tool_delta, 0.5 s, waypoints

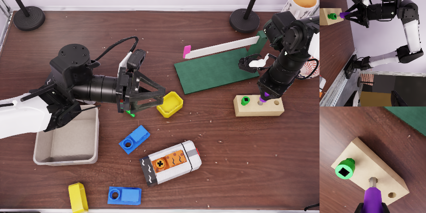R 305 630 338, 1 100 -5, 69 3 72, 21. L 0 492 260, 99 9 -8, 9 -100 -3, 40. Camera 723, 0 90 43, 100 0 0

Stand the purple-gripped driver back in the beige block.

R503499519496505500479 L500500500500500500501
